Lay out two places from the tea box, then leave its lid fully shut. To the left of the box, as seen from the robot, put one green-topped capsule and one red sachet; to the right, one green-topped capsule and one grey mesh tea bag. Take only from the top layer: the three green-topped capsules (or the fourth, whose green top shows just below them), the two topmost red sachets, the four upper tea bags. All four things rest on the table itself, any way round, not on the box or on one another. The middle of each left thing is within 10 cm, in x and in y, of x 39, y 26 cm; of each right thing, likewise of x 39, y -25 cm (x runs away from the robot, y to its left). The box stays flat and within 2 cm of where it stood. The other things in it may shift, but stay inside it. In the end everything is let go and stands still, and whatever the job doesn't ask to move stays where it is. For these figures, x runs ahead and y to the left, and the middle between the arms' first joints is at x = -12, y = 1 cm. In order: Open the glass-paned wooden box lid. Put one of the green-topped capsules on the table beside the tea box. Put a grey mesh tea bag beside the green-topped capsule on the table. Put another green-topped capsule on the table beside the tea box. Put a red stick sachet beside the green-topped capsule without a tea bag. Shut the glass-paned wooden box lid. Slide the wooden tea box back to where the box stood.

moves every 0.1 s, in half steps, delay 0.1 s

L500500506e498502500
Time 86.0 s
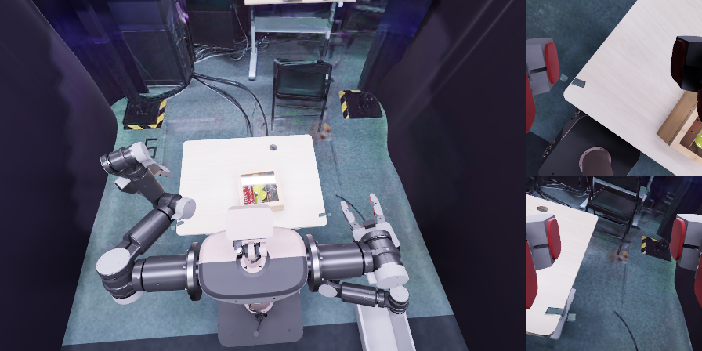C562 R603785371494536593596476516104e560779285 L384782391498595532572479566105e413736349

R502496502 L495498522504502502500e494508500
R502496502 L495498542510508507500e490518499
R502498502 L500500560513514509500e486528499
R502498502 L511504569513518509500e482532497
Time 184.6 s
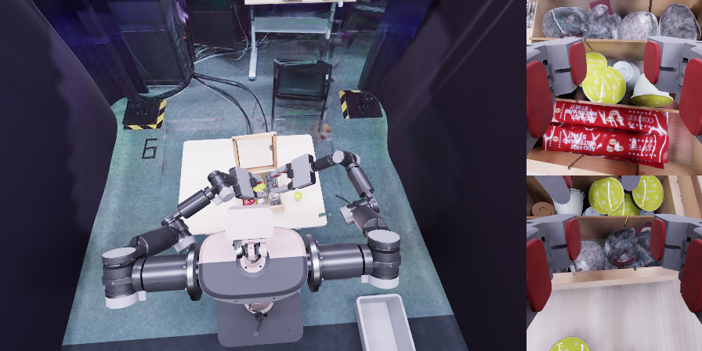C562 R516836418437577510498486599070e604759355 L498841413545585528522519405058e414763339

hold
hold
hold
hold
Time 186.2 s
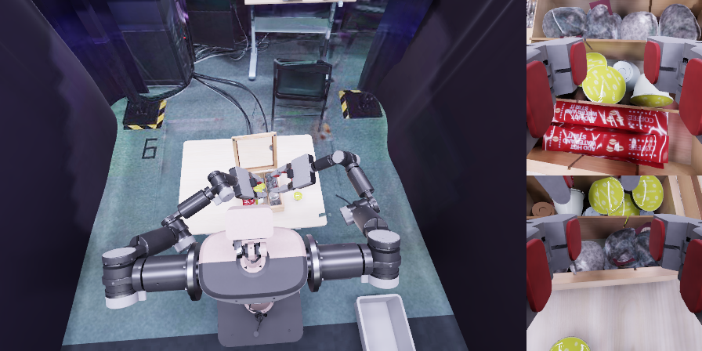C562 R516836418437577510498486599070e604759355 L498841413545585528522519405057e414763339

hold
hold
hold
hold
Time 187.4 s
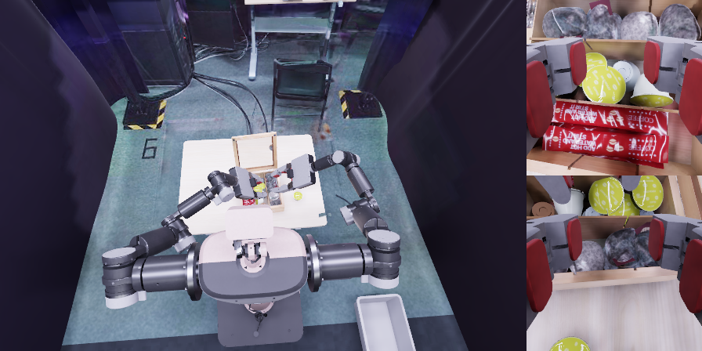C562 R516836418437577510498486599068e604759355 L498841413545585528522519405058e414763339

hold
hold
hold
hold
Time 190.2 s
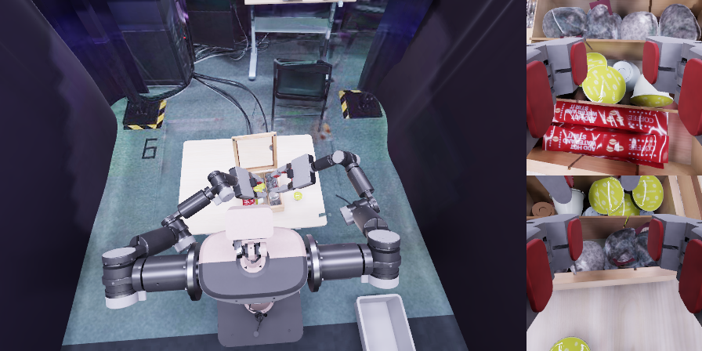C562 R516836418437577510498486599069e604759355 L498841413545585528522519405057e414763339

hold
hold
hold
hold
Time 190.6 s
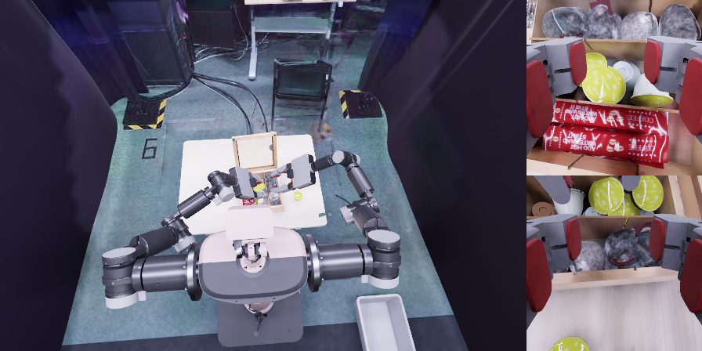C562 R516836418437577510498486599070e604759355 L498841413545585528522519405058e414763339

hold
hold
hold
hold
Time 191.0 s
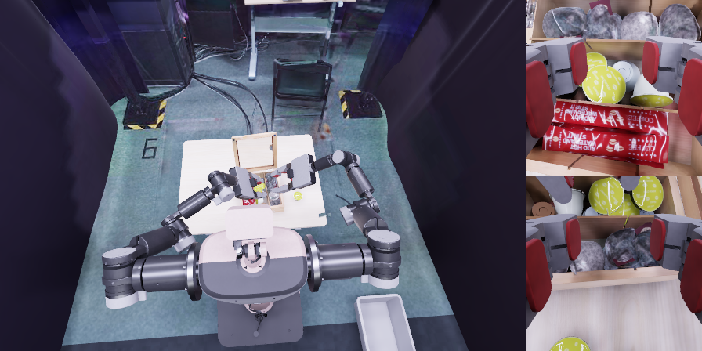C562 R516836418437577510498486599070e604759355 L498841413545585528522519405057e414763339

hold
hold
hold
hold
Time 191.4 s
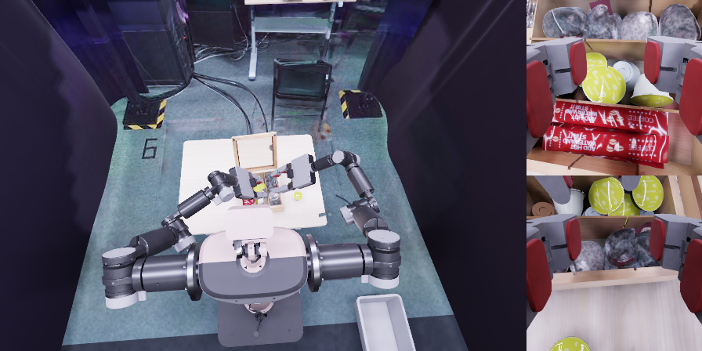C562 R516836418437577510498486599069e604759355 L498841413545585528522519405057e414763339

hold
hold
hold
hold
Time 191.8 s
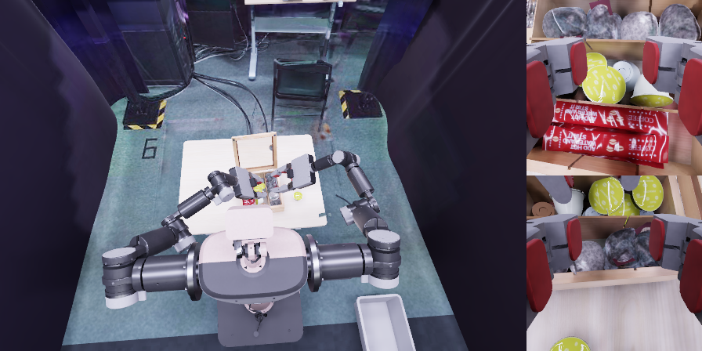C562 R516836418437577510498486599068e604759355 L498841413545585528522519405058e414763339

hold
hold
hold
hold
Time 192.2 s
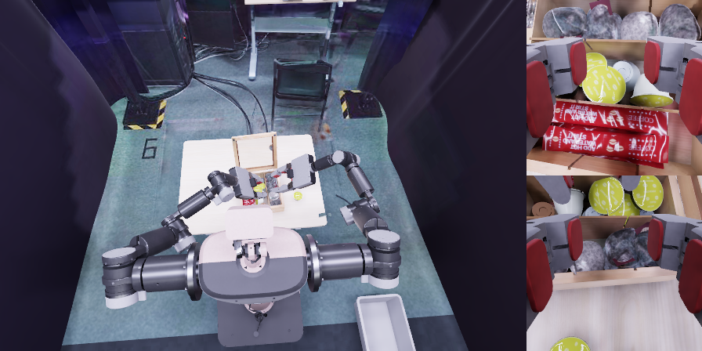C562 R516836418437577510498486599068e604759355 L498841413545585528522519405057e414763339

hold
hold
hold
hold
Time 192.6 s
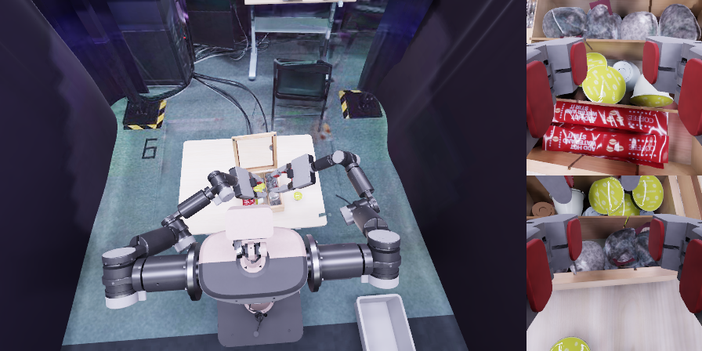C562 R516836418437577510498486599071e604759355 L498841413545585528522519405058e414763339

hold
hold
hold
hold
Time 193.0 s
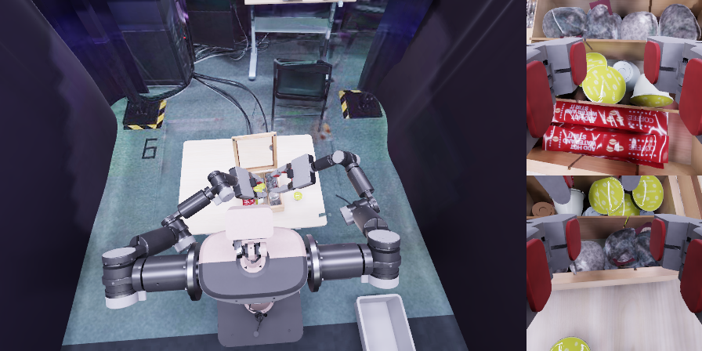C562 R516836418437577510498486599070e604759355 L498841413545585528522519405057e414763339

hold
hold
hold
hold
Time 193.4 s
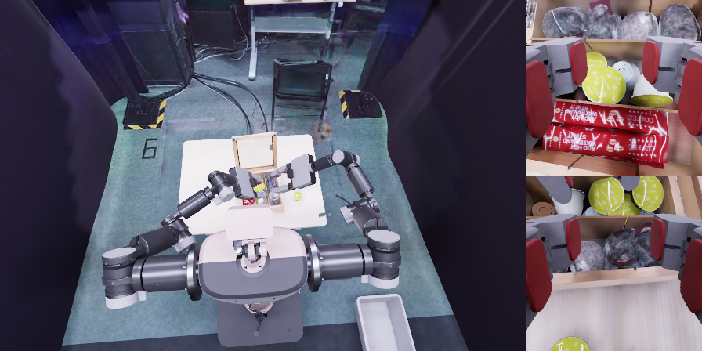C562 R516836418437577510498486599068e604759355 L498841413545585528522519405058e414763339

hold
hold
hold
hold
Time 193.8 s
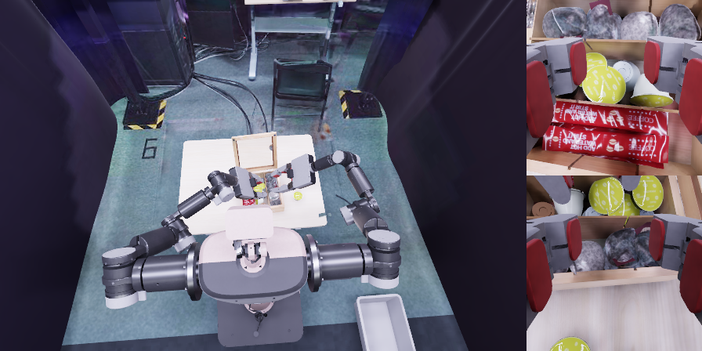C562 R516836418437577510498486599068e604759355 L498841413545585528522519405057e414763339

hold
hold
hold
hold
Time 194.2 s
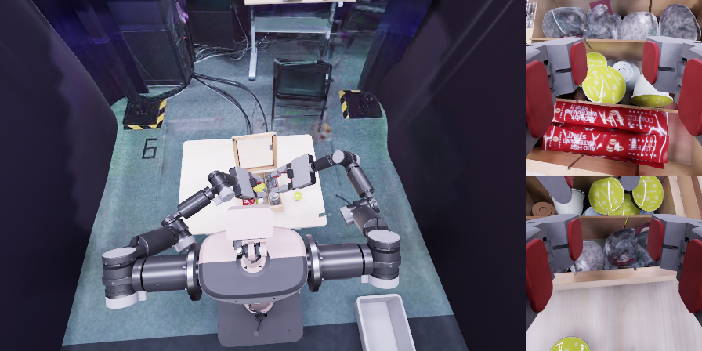C562 R516836418437577510498486599068e604759355 L498841413545585528522519405058e414763339

hold
hold
hold
hold
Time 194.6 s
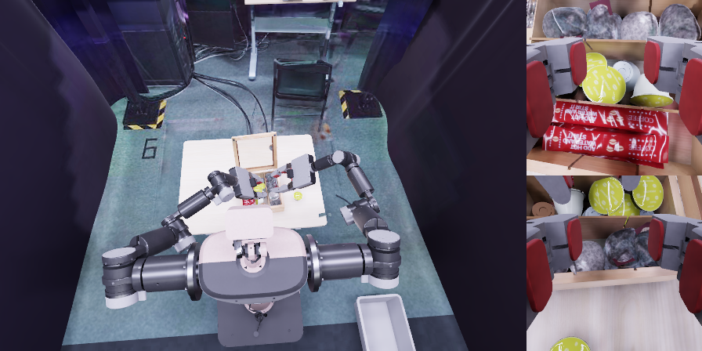C562 R516836418437577510498486599069e604759355 L498841413545585528522519405057e414763339

hold
hold
hold
hold
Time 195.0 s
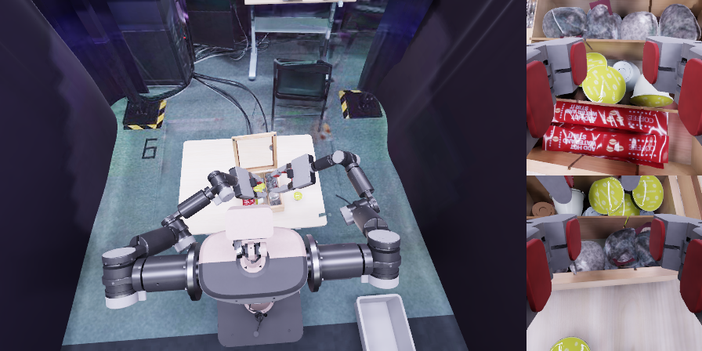C562 R516836418437577510498486599070e604759355 L498841413545585528522519405058e414763339

hold
hold
hold
hold
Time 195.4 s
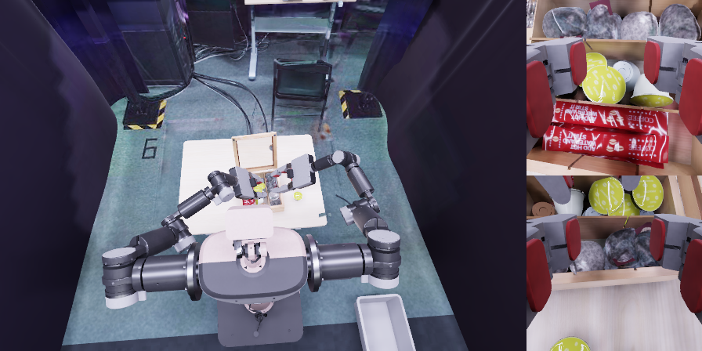C562 R516836418437577510498486599070e604759355 L498841413545585528522519405057e414763339

hold
hold
hold
hold
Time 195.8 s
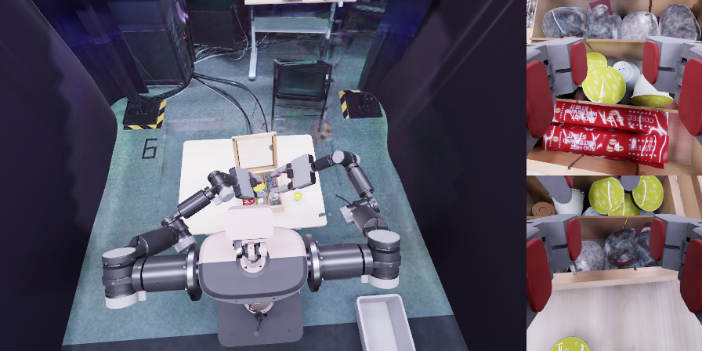C562 R516836418437577510498486599068e604759355 L498841413545585528522519405058e414763339

hold
hold
hold
hold
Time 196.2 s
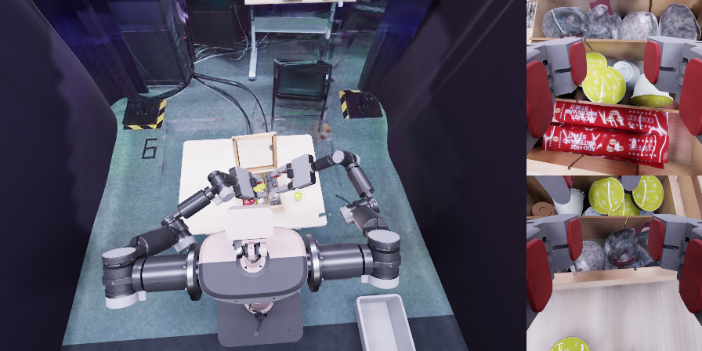C562 R516836418437577510498486599068e604759355 L498841413545585528522519405058e414763339

hold
hold
hold
hold
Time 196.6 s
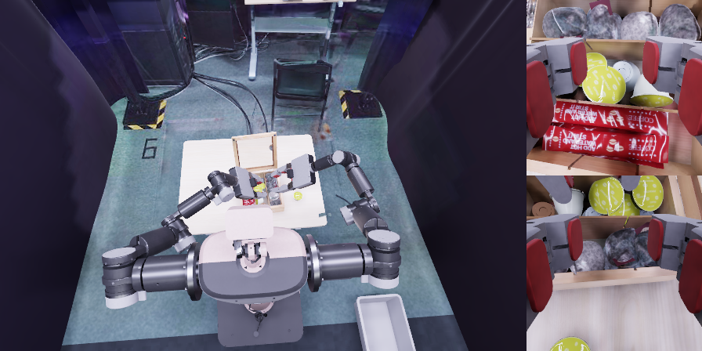C562 R516836418437577510498486599071e604759355 L498841413545585528522519405058e414763339

hold
hold
hold
hold
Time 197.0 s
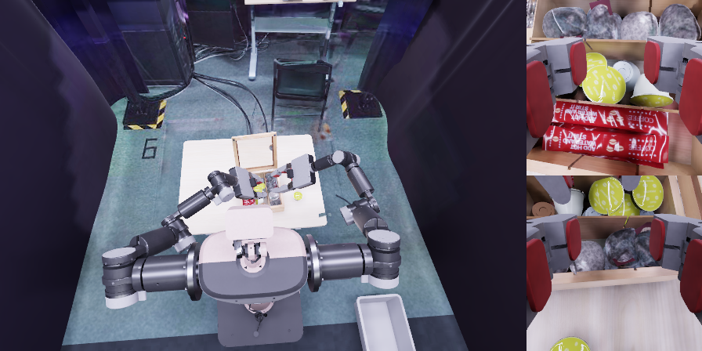C562 R516836418437577510498486599070e604759355 L498841413545585528522519405057e414763339

hold
hold
hold
hold
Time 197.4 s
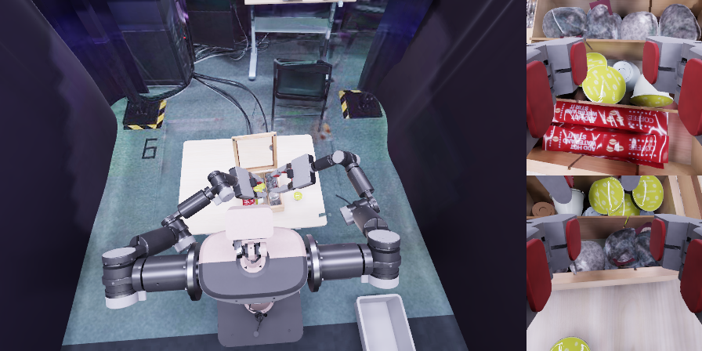C562 R516836418437577510498486599070e604759355 L498841413545585528522519405058e414763339

hold
hold
hold
hold
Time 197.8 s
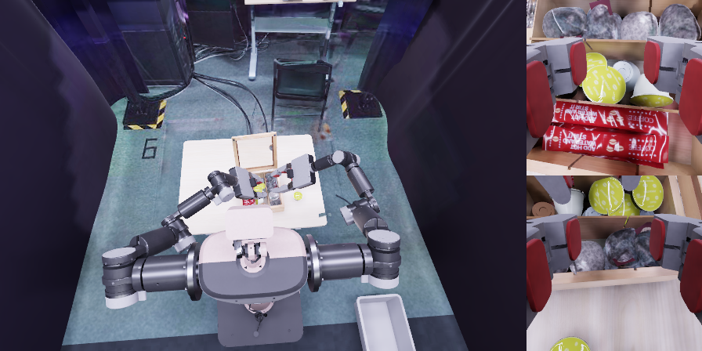C562 R516836418437577510498486599069e604759355 L498841413545585528522519405057e414763338

L500514502504494506506
L498528506507486514500
L500530502505490514500
L502526502503494510500
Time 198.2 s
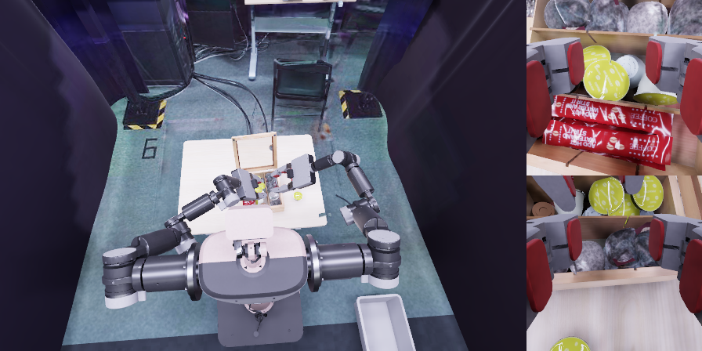C562 R516836418437577510498486599068e604759355 L498844414538587533527524407062e417763337

L500518504504496504500
L500514504
L500500500500500500500
L500500500500500500500
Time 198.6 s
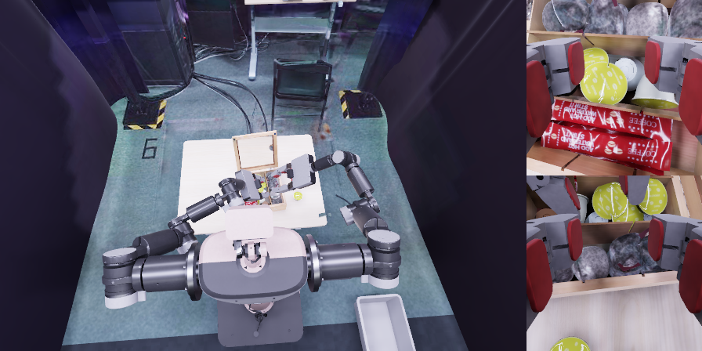C562 R516836418437577510498486599069e604759355 L501844414537586536529526408060e420763336

L480522497500500506500
L494502496
hold
hold
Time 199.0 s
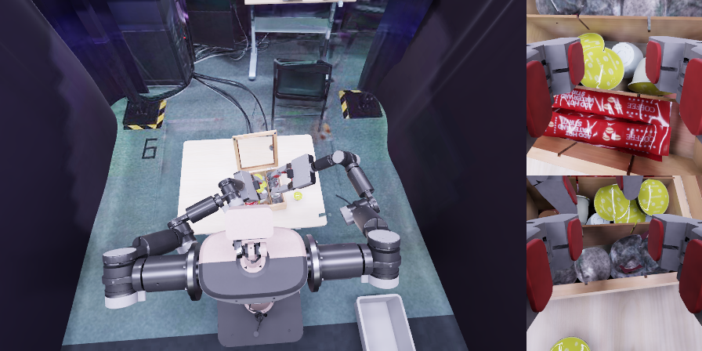C562 R516836418437577510498486599069e604759355 L498846414534587535529526408062e420763336

hold
hold
hold
hold
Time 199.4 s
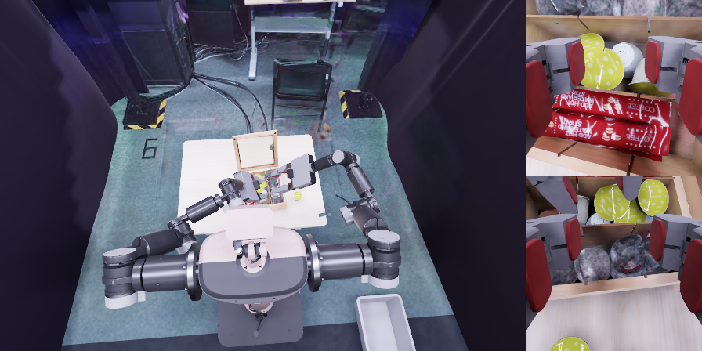C562 R516836418437577510498486599070e604759355 L498846414534587535529526408062e420763336

hold
hold
hold
hold
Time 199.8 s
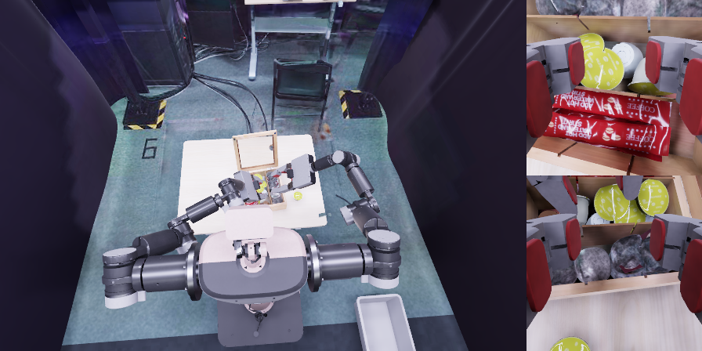C562 R516836418437577510498486599070e604759355 L498846414534587535529526408062e420763336

hold
hold
hold
hold
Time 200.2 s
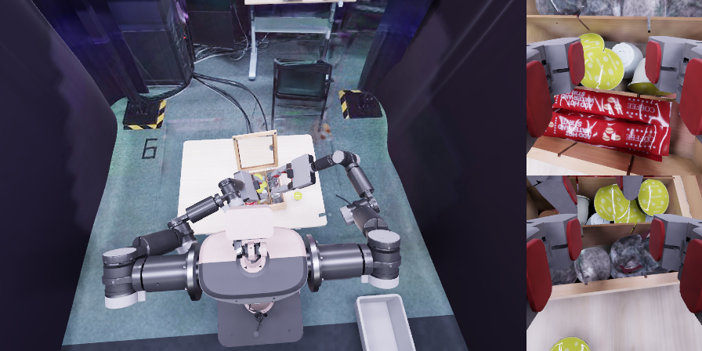C562 R516836418437577510498486599068e604759355 L498846414534587535529526408062e420763336

hold
hold
hold
hold
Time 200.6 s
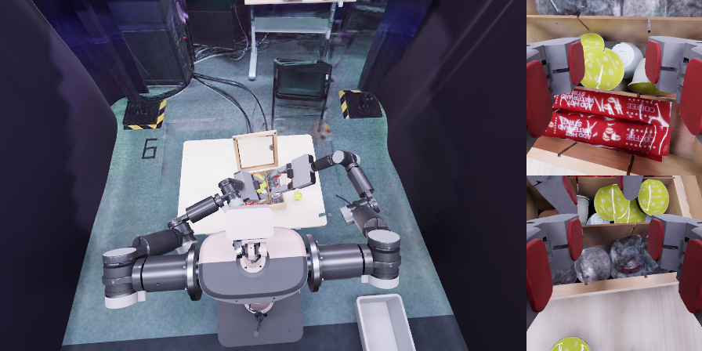C562 R516836418437577510498486599068e604759355 L498846414534587535529526408062e420763336

hold
hold
hold
hold
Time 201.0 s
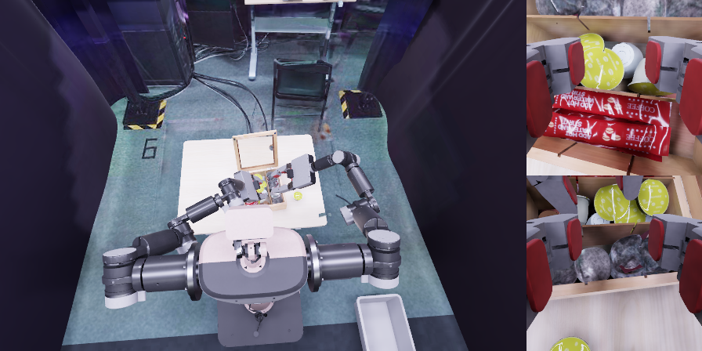C562 R516836418437577510498486599069e604759355 L498846414534587535529526408062e420763336

hold
hold
hold
hold
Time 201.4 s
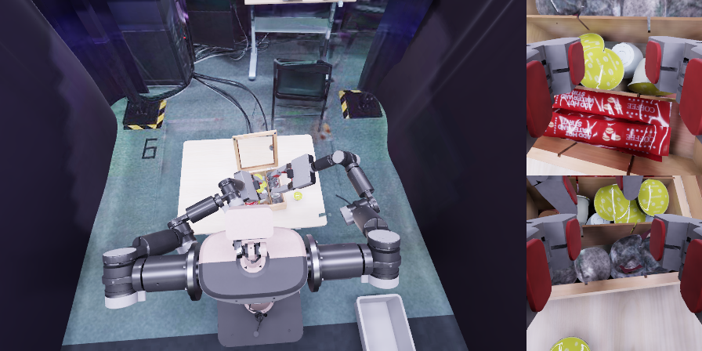C562 R516836418437577510498486599070e604759355 L498846414534587535529526408062e420763336

hold
hold
hold
hold
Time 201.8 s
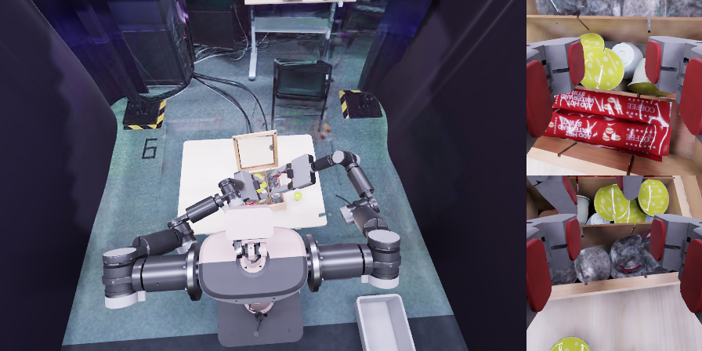C562 R516836418437577510498486599069e604759355 L498846414534587535529526408062e420763336

hold
hold
hold
hold
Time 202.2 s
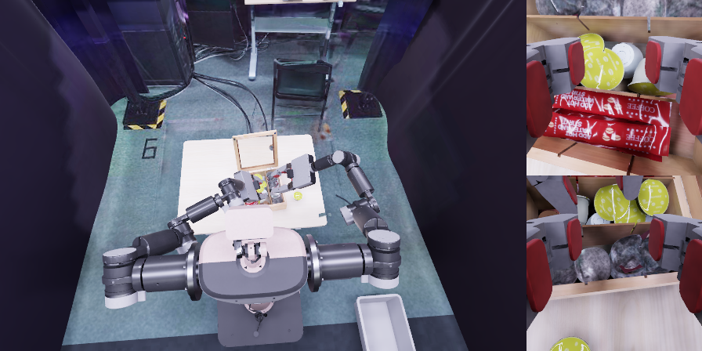C562 R516836418437577510498486599068e604759355 L498846414534587535529526408062e420763336

hold
hold
hold
hold
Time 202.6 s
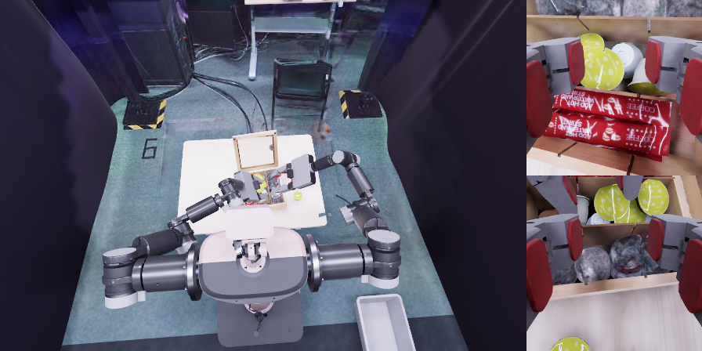C562 R516836418437577510498486599069e604759355 L498846414534587535529526408062e420763336

hold
hold
hold
hold
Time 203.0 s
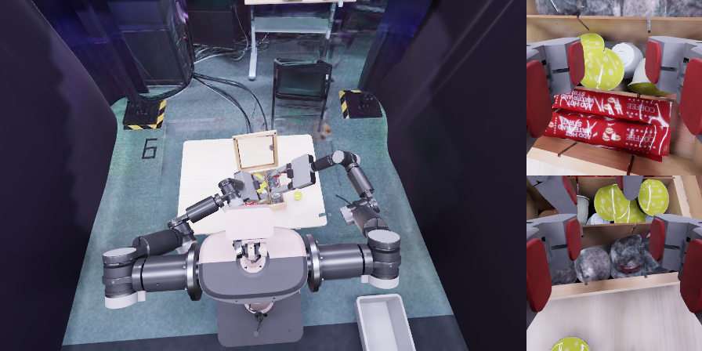C562 R516836418437577510498486599070e604759355 L498846414534587535529526408062e420763336

hold
hold
hold
hold
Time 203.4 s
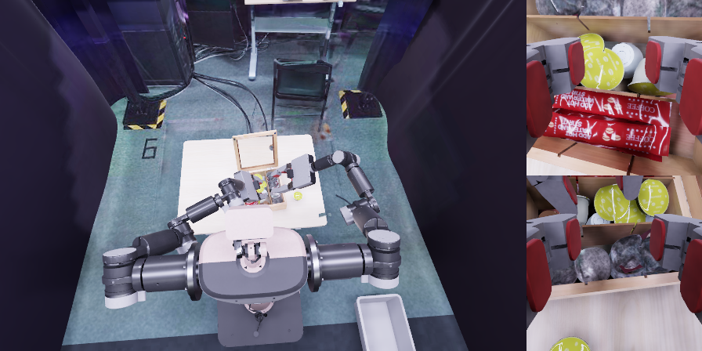C562 R516836418437577510498486599070e604759355 L498846414534587535529526408062e420763336

hold
hold
hold
hold
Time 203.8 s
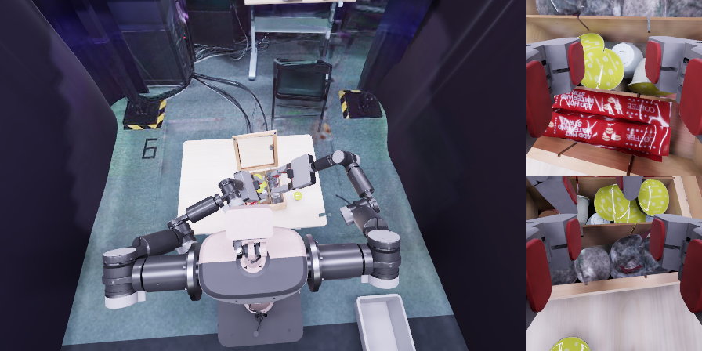C562 R516836418437577510498486599067e604759355 L498846414534587535529526408062e420763336

hold
hold
hold
hold
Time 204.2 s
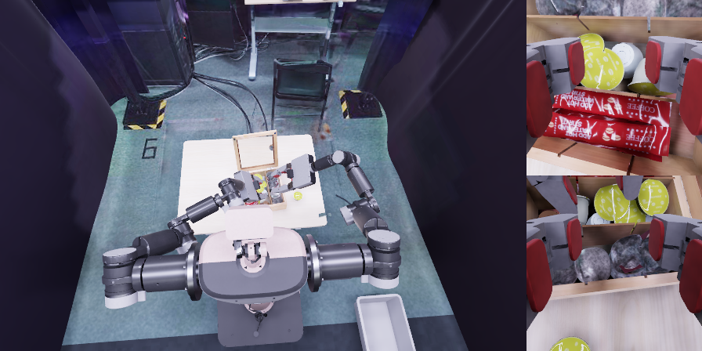C562 R516836418437577510498486599068e604759355 L498846414534587535529526408062e420763336

hold
hold
hold
hold
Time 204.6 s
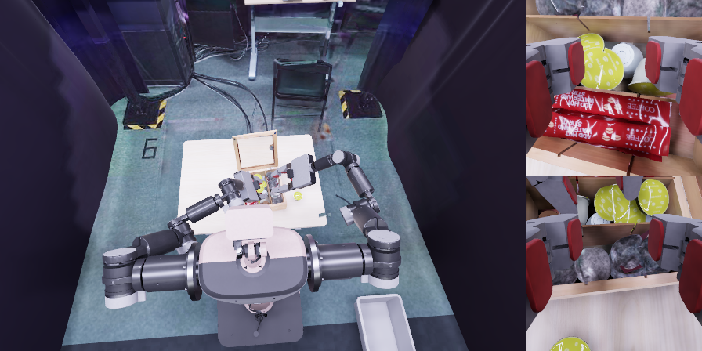C562 R516836418437577510498486599068e604759355 L498846414534587535529526408062e420763336

hold
hold
hold
hold
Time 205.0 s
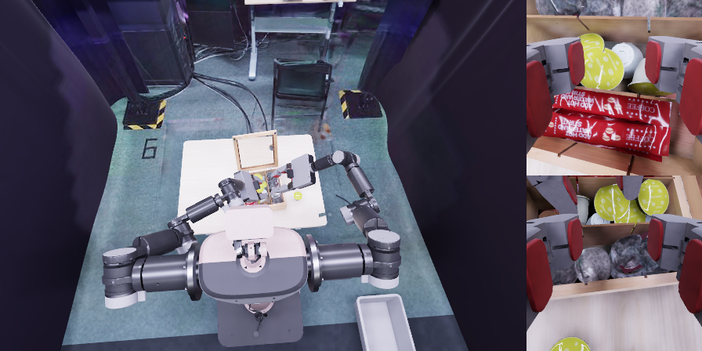C562 R516836418437577510498486599069e604759355 L498846414534587535529526408062e420763336

hold
hold
hold
hold
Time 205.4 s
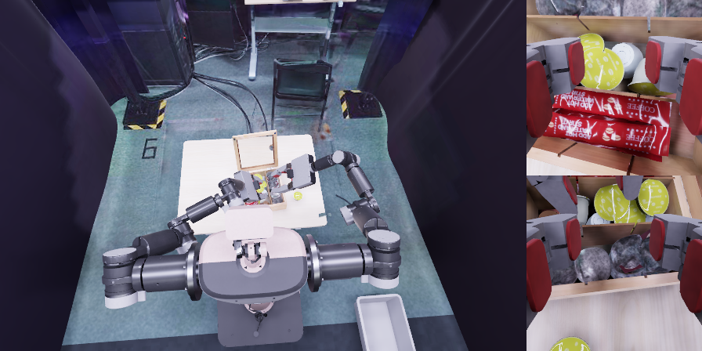C562 R516836418437577510498486599070e604759355 L498846414534587535529526408062e420763336

hold
hold
hold
hold
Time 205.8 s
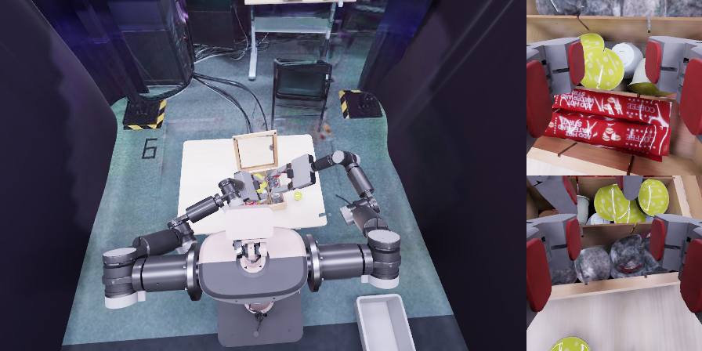C562 R516836418437577510498486599070e604759355 L498846414534587535528526408062e420763336

hold
hold
hold
hold
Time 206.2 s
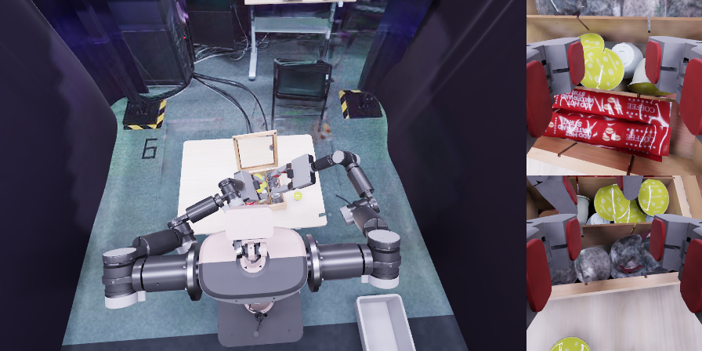C562 R516836418437577510498486599070e604759355 L498846414534587535528526408062e420763336

hold
hold
hold
hold
